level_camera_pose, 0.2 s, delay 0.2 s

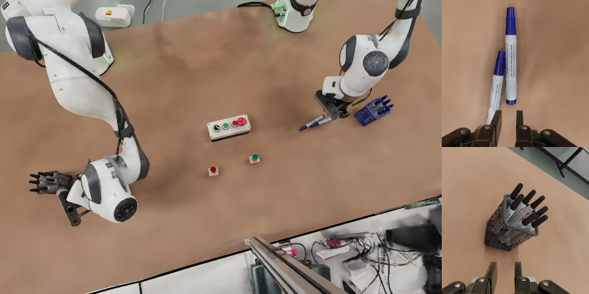R -525 829 83, -78 57 24, -17 -57 80, 24. L 466 884 413, 8 99 6, -52 -1 85, 20. Camera 951, 0 96 27, 100 0 0
R369707271422557524483443580024 L616721353508599506448499585020

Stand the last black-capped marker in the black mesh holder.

R375708269431567527462434565025 L612720350515598509448500585030
